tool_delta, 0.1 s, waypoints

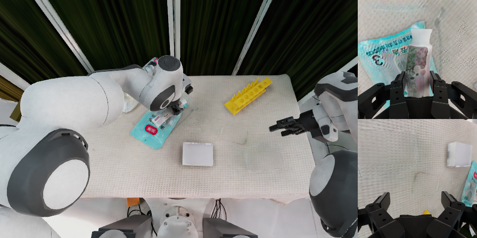R 418 754 257, -57 82 -5, -82 -57 3, 85. L -25 803 383, -1 100 0, 67 0 -74, 38. Camera 884, 1 92 38, 100 -1 0

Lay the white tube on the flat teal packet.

R500500500501500499501 L480481504500500485462
